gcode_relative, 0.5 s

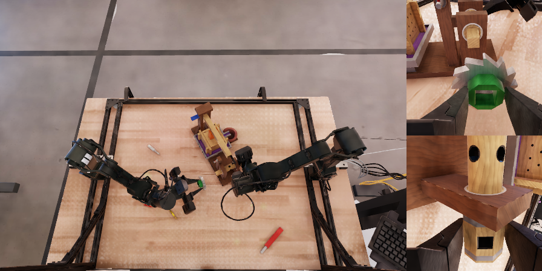R 37 -143 78, 65 27 -71, 63 34 70, 32. L -60 38 73, 39 -83 -40, -91 -41 -5, 30. Camera -298 5 1043, 43 1 -90, 1 -100 -1

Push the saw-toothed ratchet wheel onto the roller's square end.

T1 G91 G1 X1.2 Y-1.7 Z-0.8 A-0.3 B-0.2 C-0.1 S19.4
T2 G91 G1 X22.9 Y-39.7 Z2.2 A-6.3 B-0.9 C1.8 S16.5
